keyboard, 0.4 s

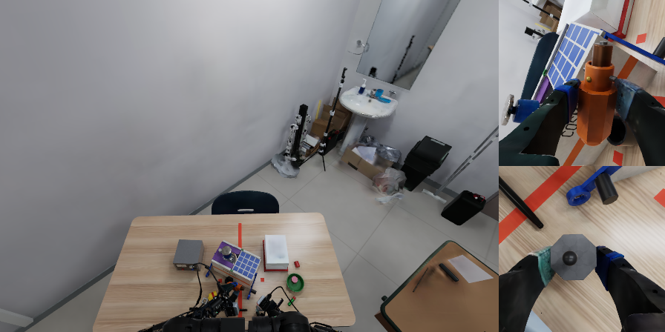R 68 1171 244, -51 71 49, 69 -1 72, 32. L -42 1086 304, 68 28 67, 22 80 -56, 30. Camera 1222, 1 71 70, 100 -2 0

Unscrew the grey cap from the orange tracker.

R> f15 x32 L> a1 f2 s2 i8 q4 j3 x30
